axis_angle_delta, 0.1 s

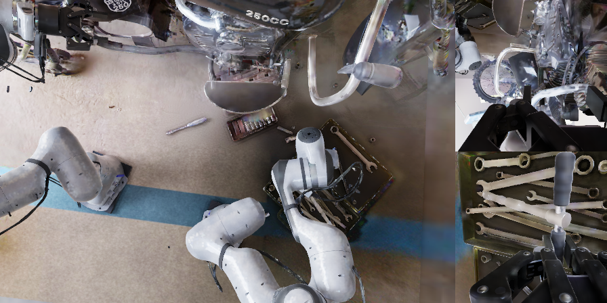R 254 -511 81, -28 -37 -89, 32 83 -45, 19. L 386 254 511, 40 -81 -43, 90 44 0, 68. Camera 76 -234 1447, 13 5 -99, 38 -93 0

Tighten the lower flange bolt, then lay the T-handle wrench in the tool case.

right position: 0.2 0.9 -1.1; rotation: 0.30 -0.72 -0.63 2.4; gripper: 0.0
left position: 0.0 0.0 0.0; rotation: -0.16 -0.96 0.24 0.1; gripper: 6.8
